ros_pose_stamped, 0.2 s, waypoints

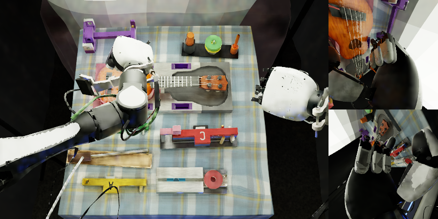R 434 -246 152, 0 0 -100, -50 -87 0, 42, tips 41 109 71, 45 45 84, 26 79 3, 39 82 -12, 57 74 -22. L 524 106 65, 0 -1 -100, 100 2 0, 84, tips 17 -128 83, 20 -21 91, 19 -76 14, 35 -76 4, 52 -75 -7. Camera 151 -9 869, 34 3 -94, 1 -100 -3
right_pose: {position: {x: 0.4340, y: -0.2457, z: 0.1521}, orientation: {x: 0.966, y: -0.259, z: 0.001, w: 0.001}}
right_gripper: {position: 0.0424}
right_thumb: {thumb_x: 0.0405, thumb_y: 0.1085, thumb_z: 0.0713}
right_index: {index_x: 0.0447, index_y: 0.0445, index_z: 0.0837}
right_middle: {middle_x: 0.0258, middle_y: 0.0793, middle_z: 0.0034}
right_ring: {ring_x: 0.0391, ring_y: 0.0819, ring_z: -0.0121}
right_little: {little_x: 0.0567, little_y: 0.0737, little_z: -0.0216}
left_pose: {position: {x: 0.5242, y: 0.1055, z: 0.0652}, orientation: {x: 0.701, y: 0.713, z: -0.002, w: 0.001}}
left_gripper: {position: 0.0841}
left_thumb: {thumb_x: 0.0174, thumb_y: -0.1278, thumb_z: 0.0826}
left_index: {index_x: 0.0198, index_y: -0.0206, index_z: 0.0910}
left_middle: {middle_x: 0.0187, middle_y: -0.0760, middle_z: 0.0142}
left_ring: {ring_x: 0.0351, ring_y: -0.0756, ring_z: 0.0036}
left_little: {little_x: 0.0518, little_y: -0.0748, little_z: -0.0070}

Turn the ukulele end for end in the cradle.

right_pose: {position: {x: 0.4339, y: -0.2457, z: 0.1520}, orientation: {x: 0.966, y: -0.259, z: 0.000, w: 0.001}}
right_gripper: {position: 0.0481}
right_thumb: {thumb_x: 0.0406, thumb_y: 0.1078, thumb_z: 0.0712}
right_index: {index_x: 0.0448, index_y: 0.0453, index_z: 0.0835}
left_pose: {position: {x: 0.5255, y: 0.1036, z: 0.0679}, orientation: {x: 0.703, y: 0.711, z: -0.002, w: 0.005}}
left_gripper: {position: 0.0910}
left_thumb: {thumb_x: 0.0175, thumb_y: -0.1275, thumb_z: 0.0826}
